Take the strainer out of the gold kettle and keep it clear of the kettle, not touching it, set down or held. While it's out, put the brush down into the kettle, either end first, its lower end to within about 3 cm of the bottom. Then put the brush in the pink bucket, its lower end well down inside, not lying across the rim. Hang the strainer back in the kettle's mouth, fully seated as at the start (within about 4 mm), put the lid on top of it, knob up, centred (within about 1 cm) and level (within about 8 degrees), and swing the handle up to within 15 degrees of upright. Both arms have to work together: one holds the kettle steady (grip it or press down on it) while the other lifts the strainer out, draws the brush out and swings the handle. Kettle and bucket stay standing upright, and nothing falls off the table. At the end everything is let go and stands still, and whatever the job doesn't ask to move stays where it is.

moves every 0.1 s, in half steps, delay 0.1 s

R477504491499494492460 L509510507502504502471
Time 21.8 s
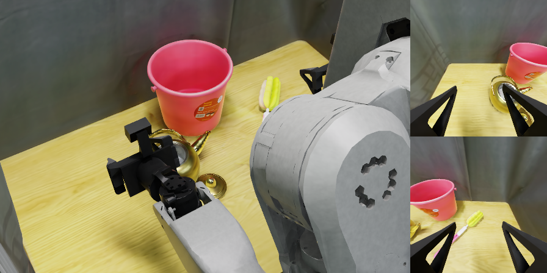C549 R564701476450537578584498554089e646689341 L461700410449536578584502554089e551689279

R452504481498488486460 L520524516506510503471
R432506474500482482460 L524532517508514503482
R429502478502480482469 L530538519506514503500
R437504479500482482485 L528534517504512504500
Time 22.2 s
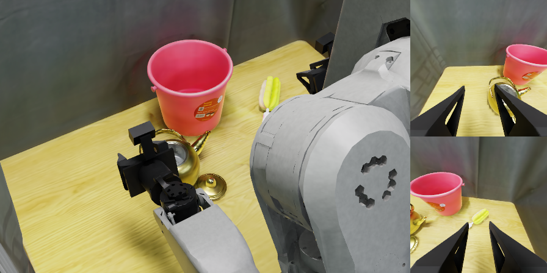C549 R553703471447544573578490562029e647690346 L463703413453529583587502549058e550689277

R437506479500480484495 L531534521506514503500
R433506478502478484500 L533534522509516505500
R433508476502478484500 L533536522509518505500
R433508478504478483500 L533540522508518503500
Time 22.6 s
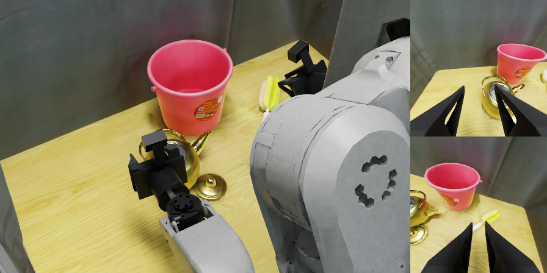C549 R542706466443550565568483572023e649692354 L469708417459523588591501542058e548688276

R431508478504476483500 L531538525510518503500
R437508481502476486500 L529534525510516503500
R440508483502476486500 L531536525510514503500
R437510479504474485500 L529538525510514503500
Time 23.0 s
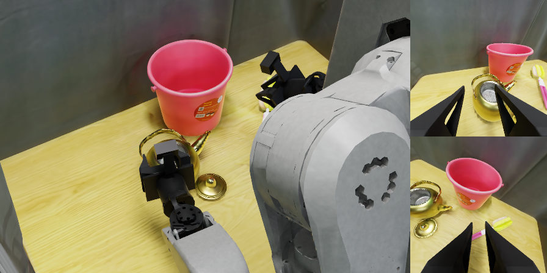C549 R528709460439557555551476582023e648695367 L475715422470513594595502531058e544689277

R443508480505476487500 L527536521508514501500
R444506484505476487500e478508557 L520534516506512499500
R440510483504474485500e471508564 L518532514506510501500
R446508484503478488500 L516528512504508500500
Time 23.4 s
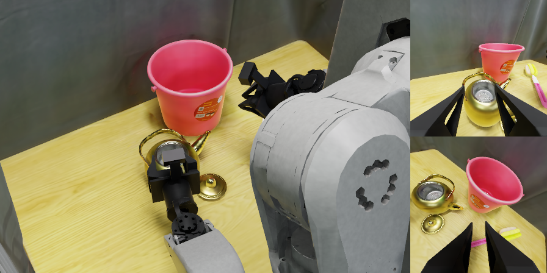C549 R519712455436562545535471589023e647696378 L478721425476508597597501524058e542690279

R444506482505476487500 L513524509
R442510483506472485500 L509520507502504500500
R452508489505478487500 L509514505
R451502496507478487500e460500555 L508512503
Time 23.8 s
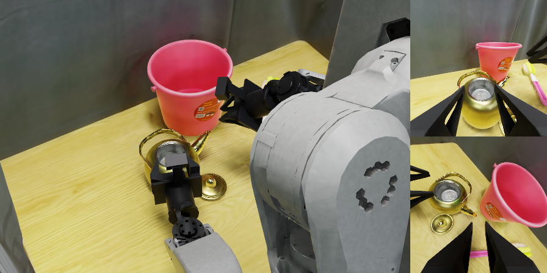C549 R506716448434568531512469594023e642696392 L480725426479506598598501521058e541691280

R442506489508472483500e451498564 L506504501
R453510479503478488500 L506502501
R453498491505480487500 L506502501
R448502490506474483500 L506502501
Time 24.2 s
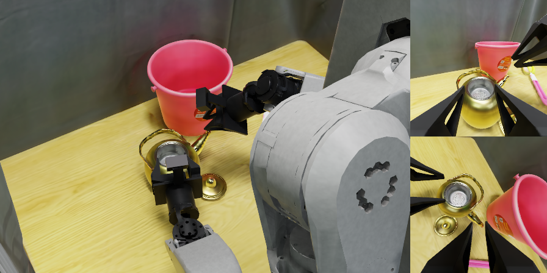C549 R499718445436573524496466594023e636695402 L480725427479506598598501521058e541691281

R439512475505466475500
R438502489509466475500e423478583
R443498493511466471500e417474580
R445496494509470473500
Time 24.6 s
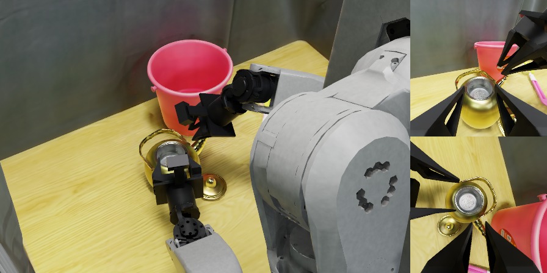C549 R490724441448584513467467588023e626691417 L481725427480506598598501520058e541691281

R459488493504482485500
R466488498506484481500
R471494497507482475500e434476540
R477496493504484479500e444486519
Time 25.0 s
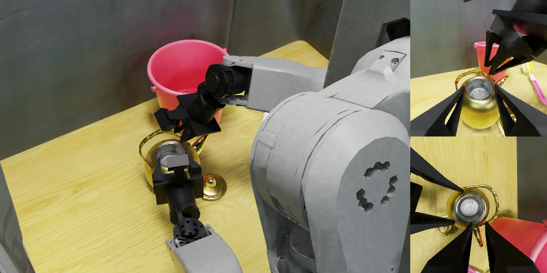C549 R486725436461592506449474582023e614687427 L481725427480506598598501520058e541691281

R468482502506488483500
R476486487501484476500
R483490496504486479500
R479478512504492485500e450488504
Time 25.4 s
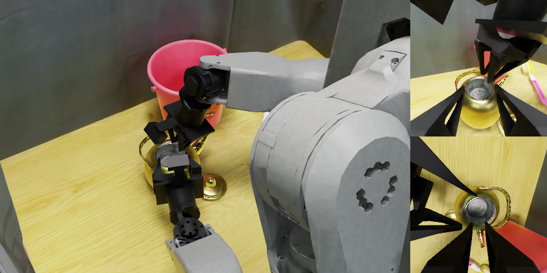C549 R483724434474597503438482577023e605683433 L481725427480506598598501520058e541691281

R485482508504492481500e451492496
R489504491498494482500
R492510481496496486500
R492506497499500490500
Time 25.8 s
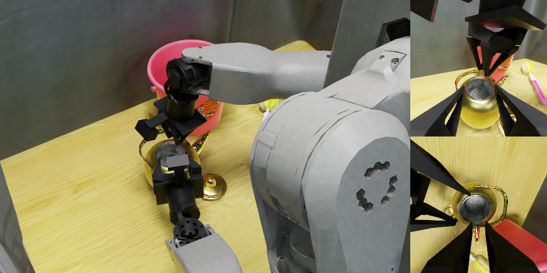C549 R482723436484599503434487574023e598681434 L481725427480506598598501520058e541691281

R492502501499500494500e481500490
R492498503e489504489
R496498498
R497500490
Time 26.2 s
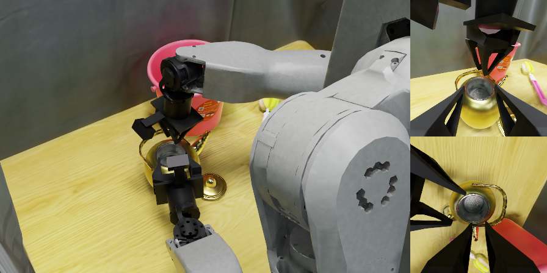C549 R481724438488599503435490575023e595680433 L481725427480506598598501520058e541691281

R495498493
R495496495
R495496495
R496498496
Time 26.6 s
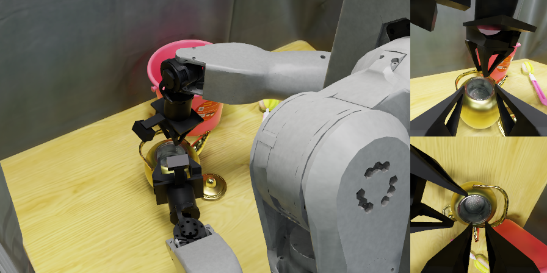C549 R481724437488599503434490575023e595680433 L481725427480506598598501520058e541691281

hold
hold
hold
hold
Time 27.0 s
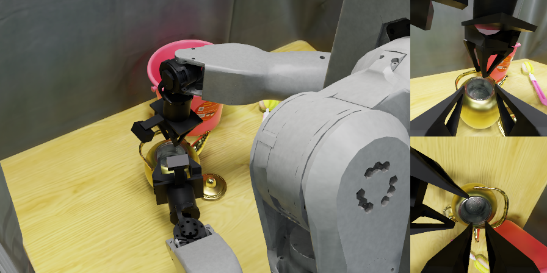C549 R481724436488599503434490575023e594681432 L481725427480506598598501520058e541692281

R497520492499500494500 L502518500
R492542485499500488500 L506536501
R490554483498500486500 L504538502
R491552489496500486500 L502526504
R496538498499500490500 L500516500
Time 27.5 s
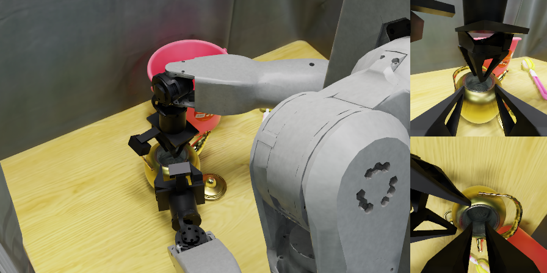C549 R480734433497600501434497575023e590681430 L481731426480505598598501520058e540692282

R498528502499500492500e481506478 L501516494
R496510500500500496540e490508481 L503516494
R496504500500500500540 L504512496
R499502494498500500528 L502512496
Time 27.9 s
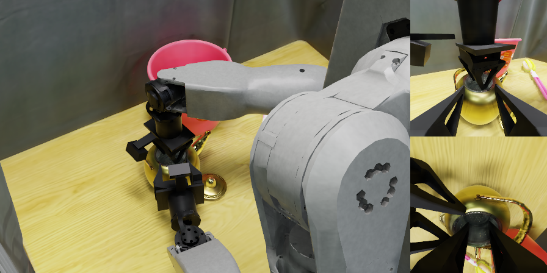C549 R480737435500600502434499575047e587681428 L481731427480504598598501520059e540692282

R502502496498500500517 L502512496
R502502498500500500517 L502512496
R500502498500500500517 L502512496
R500488500498500500517 L502512496
R500476498498500500517 L502514496
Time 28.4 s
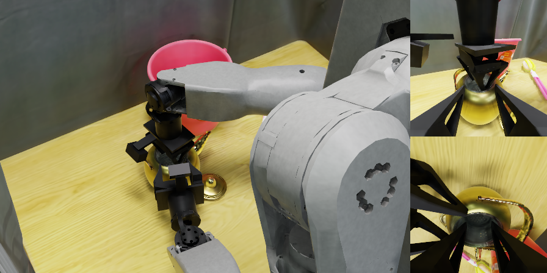C549 R480737434500600501433499575047e587681428 L481731427480504598598501520059e540692282

R500462498500500500517 L502514498
R500456498500500500517 L502514498
R498456500500500500517 L502514498
R498472500500500500517 L502514498
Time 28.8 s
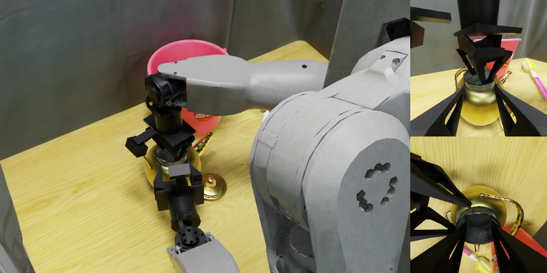C549 R480731434500600501433500575047e588680430 L481731427480503598598501520059e540692282

R498478500500500500517 L502514498
R500480502500500500517 L502514498
R500478500500500500517 L502514498
R498478502502500502517e498498500 L502514498
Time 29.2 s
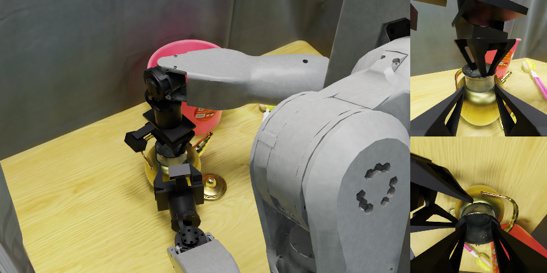C549 R480727433501600500433501575047e588679431 L481731427480503598598501520059e540692282

R496480504502500502517e498498500 L502512498
R496482504502500500517 L502512498
R500486502500500500517 L502514498
R498490504500500500517 L502514498
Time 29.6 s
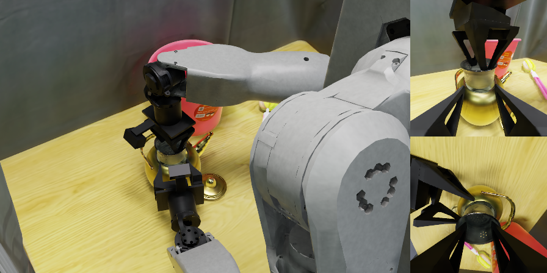C549 R480724433501600499433501575047e587679432 L481731427480503598598501520059e540692282

R499494506502500502517 L502512498
R499496506502500500517 L502512498
R498498504502500500517 L502512498
R496496504502500500517 L502512498
R499496506502500502517 L502512498
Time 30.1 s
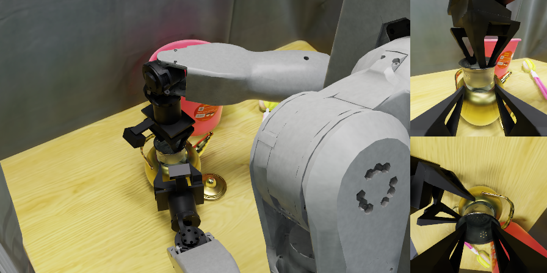C549 R480723433500600499433501574047e587678432 L481731427480503598598501520059e540692282

R498498504500500500517 L502512498
R500500502500500500517 L502512498
R498498498500500500517 L502512498
R500498500500500500517 L502512498
R500500500500500500517 L502512498
R500500502500500500517 L502512498
R500500500500500500517 L502512498
R500484500501498510517 L502508498
R498466502504498518517 L500502500
R524458495505496524517
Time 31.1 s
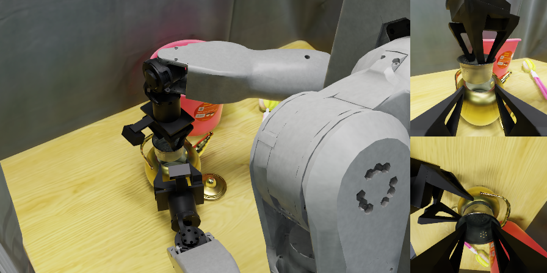C549 R478719433494600501432495573047e591679433 L481731427480503598598501520059e540692282

R557468489507496521517
R563484487504496516517 L502504498
R567504486503498508517 L502504498
R571512486502498504517e574524479 L502504498
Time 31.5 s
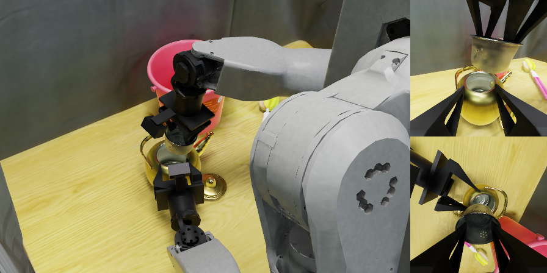C549 R487715432483598504432485571047e602682433 L481731427480504598598501520059e540692282

R576510477500496502517e577526473
R554512482500498500517
R554520476500498498517
R560524481500498498517
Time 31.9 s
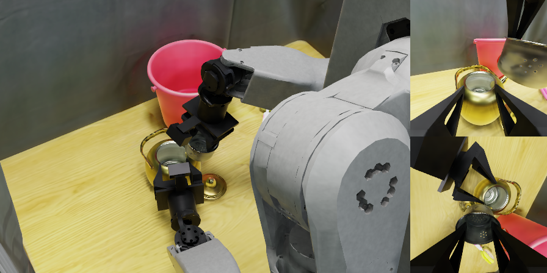C549 R499716427482598505430484570047e616686428 L481731427480504598598501520059e540692282

R572524480500498498517e569516470
R555524486500500496517e550518466
R552530480499500494517
R558532477497498492517
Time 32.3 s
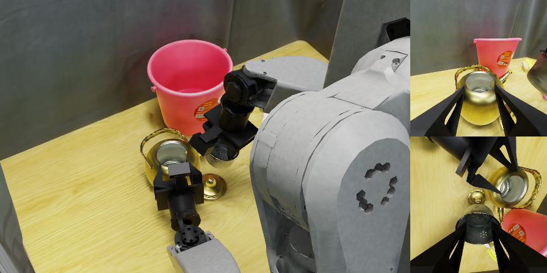C549 R511721425484599505430485570047e626688424 L481731427480504598598501520059e540692282

R564534476499498494517
R551530486499498494517e544510467
R548540482499498492517e537514457
R548544478497500490517
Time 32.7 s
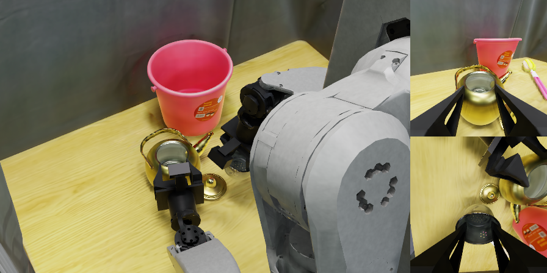C549 R521726423488599506429487569047e634689421 L481731427480504598598501520059e540692282

R555552469495498489517
R538536481497500492517
R529542491497500490517e514510468
R519546492497500490517e502514462
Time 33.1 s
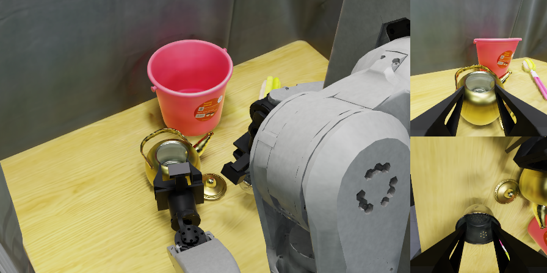C549 R528733418493600503428493569047e639690416 L481731427480504598598501520059e540692282

R515546488495500491517
R514538480495500491517
R509522491497500494517
R504518496498500498517e497508476
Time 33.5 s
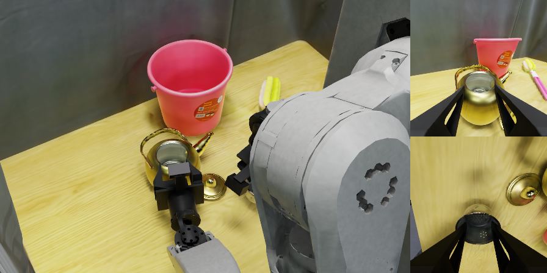C549 R531741417499600501428499569047e639692411 L481731427480504598598501520059e540692282

R500518498498500500517e497510470
R499520492498500498517
R503522488498500498517
R500518496500500498517
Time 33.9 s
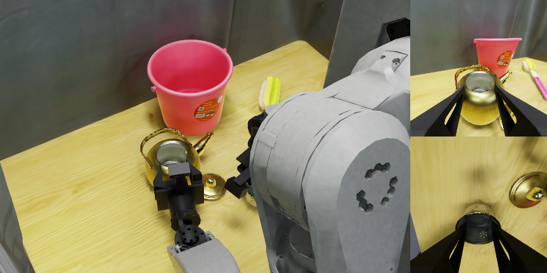C549 R531745417500600500428500569047e639693408 L481731427480504598598501520059e540692282

R500512498500500500517
R500510498500500500517e497506478
R500512498500500500517e499508474
R499510492498500500476
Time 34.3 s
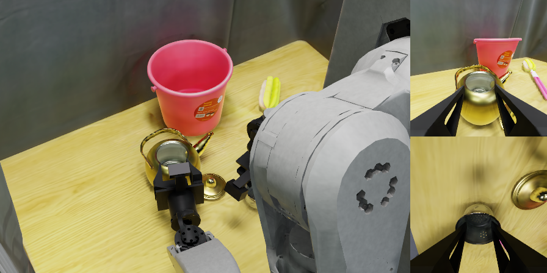C549 R531746418500600501428500570047e638694407 L481731427480504598598501520059e540692282

R499506492498498500476
R500502498500498500482
hold
hold
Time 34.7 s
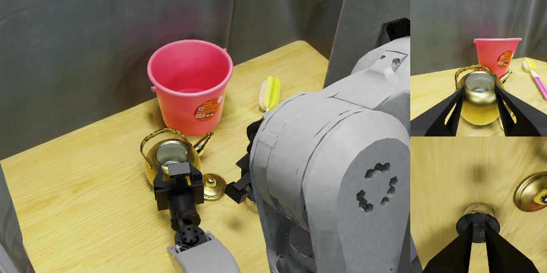C549 R531747417501600501428500569022e638694404 L481731427480504598598501520059e540692282

L500500500
hold
hold
hold
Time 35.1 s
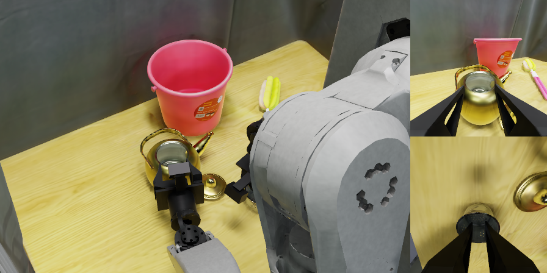C549 R531747417501600501428500569023e638694405 L481731427480505598598501520059e540692282

hold
R500476500
R500452500
R496442502505504509500
R493444511512508519500
R500458514521508522517e534504460
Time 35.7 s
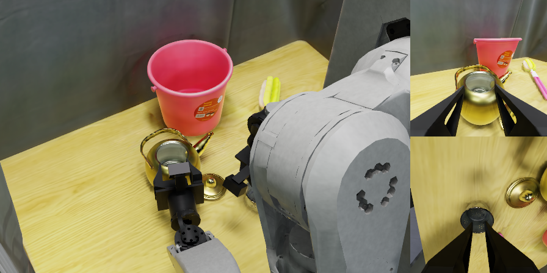C549 R529739417496600502429496570023e639694405 L481731427480505598598501520059e540692282

R503468512525508521517e533506442
R500478518528504513510
R495480527531502506500
R490480555534496496500e484508484
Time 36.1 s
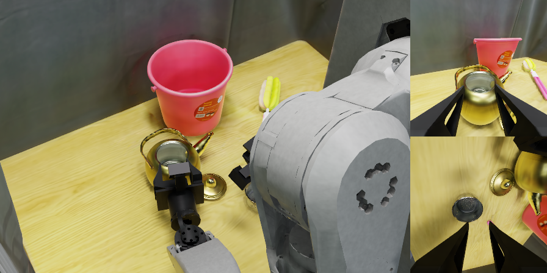C549 R530733421485596524433473569039e644694399 L481731427480505598598501520059e540692282

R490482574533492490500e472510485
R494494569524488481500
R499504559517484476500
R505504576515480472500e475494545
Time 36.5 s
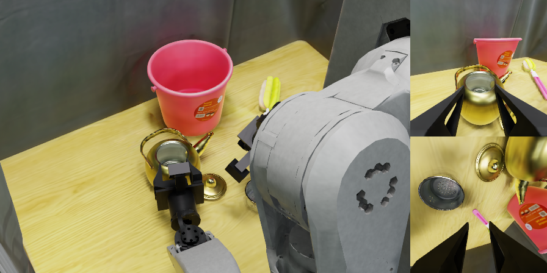C549 R528731433491591539426468558039e640695400 L481731427480505598598501520059e540692282

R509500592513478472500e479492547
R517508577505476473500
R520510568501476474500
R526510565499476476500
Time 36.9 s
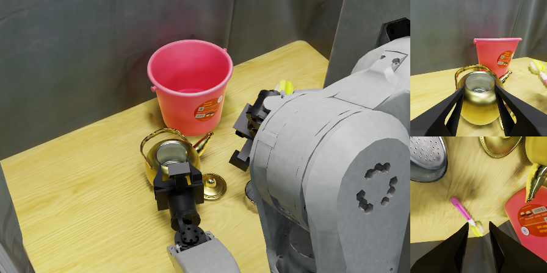C549 R531733450501590544411481540039e637693410 L481731427480505598598501520059e540692282

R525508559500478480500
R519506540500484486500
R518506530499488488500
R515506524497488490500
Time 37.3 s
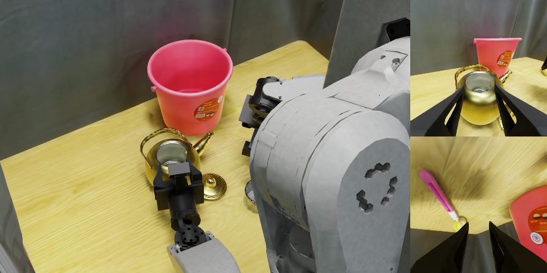C549 R534734459506589545405491530039e638690417 L481731427480505598598501520059e540692282

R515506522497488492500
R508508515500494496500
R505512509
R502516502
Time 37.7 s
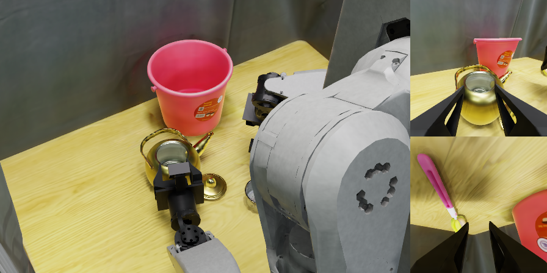C549 R537736462507590544403496524039e639688420 L481731427480505598598501520059e540692282

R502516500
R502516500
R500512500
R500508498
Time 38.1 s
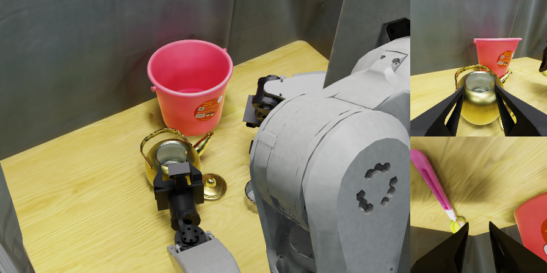C549 R537738463507590544403496524039e639688420 L481731427480505598598501520059e540692282

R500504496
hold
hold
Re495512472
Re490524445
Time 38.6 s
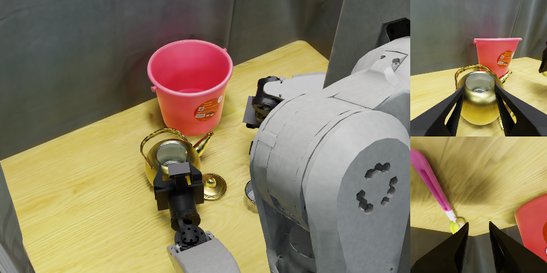C549 R537739463507590544403496524039e639689417 L481731427480505598598501520059e540692282

R499502494e483530427
R499506488e481528426
R500502496e477528420
R505498505
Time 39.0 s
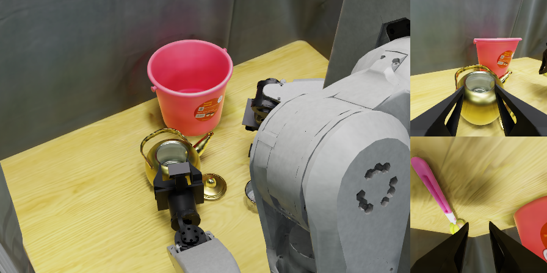C549 R536739461507590543403496524039e637693409 L481731427480505598598501520059e540692282

R504500504
R504502502
R507498509
R504500504
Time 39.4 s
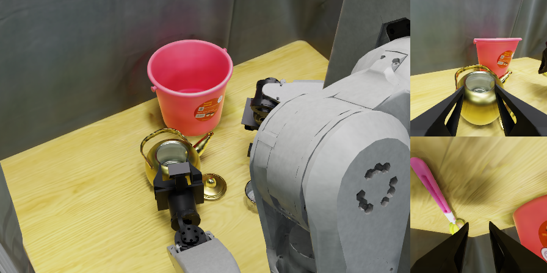C549 R537739462507590543403496524039e635695404 L481731427480505598598501520059e540692282

hold
hold
R502498504
R503498506
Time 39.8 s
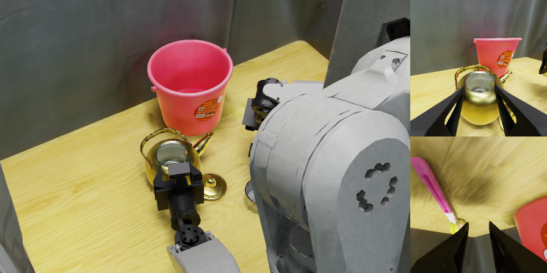C549 R537739462507590543403496524039e635695403 L481731427480505598598501520059e540692282

hold
hold
hold
R522494485
R545488471
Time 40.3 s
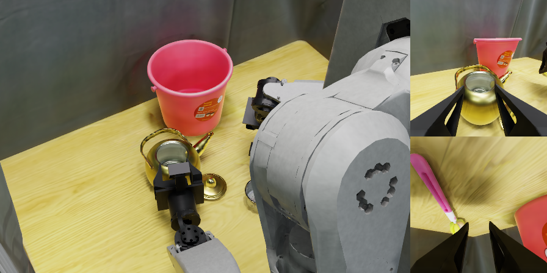C549 R537739462507590543403496524039e636695402 L481731427480505598598501520059e540692282

R558490463500502500500
R559500469
R548500476
R536498480e533498470
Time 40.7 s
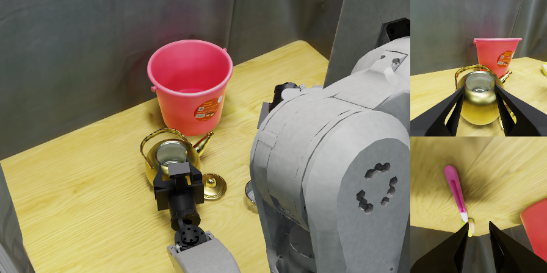C549 R545737456506590543403495524039e644694399 L481731427480505598598501520059e540692282

R526498485500502502500e523500471
R520506486
R514510484
R513508490
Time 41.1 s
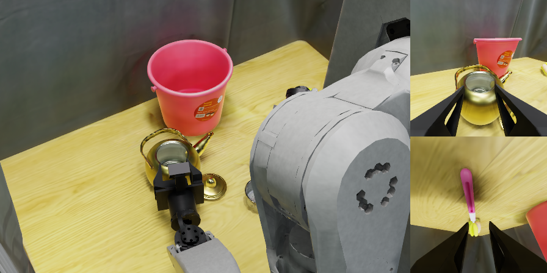C549 R551737453507590543403495525039e649694394 L481731427480505598598501520059e540692282

R513508492
R513508492e510500479
R513508492e507502475
R511506491
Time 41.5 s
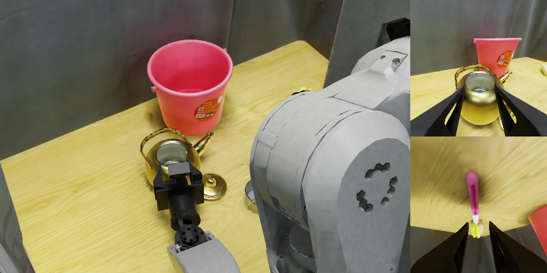C549 R555739453507589544404495526039e652693392 L481731427480505598598501520059e540692282

R501502492
R498498496
hold
hold
